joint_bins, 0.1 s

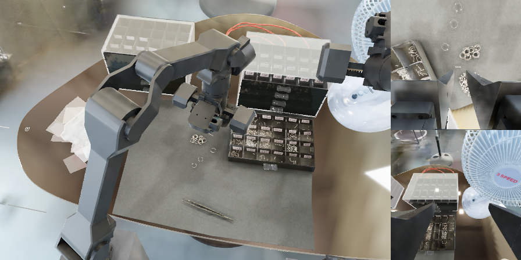R joints 0 70 74 -44 0 0, 356 -232 276, 77 -1 -64, -1 -100 0, 85. L joints -30 121 95 -66 0 169, 343 35 40, -3 2 -100, 32 95 1, 20. Camera -119 -1 702, 55 9 -83, 16 -99 0

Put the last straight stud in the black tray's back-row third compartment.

128 128 128 128 128 128 252 128 129 126 131 128 128 61
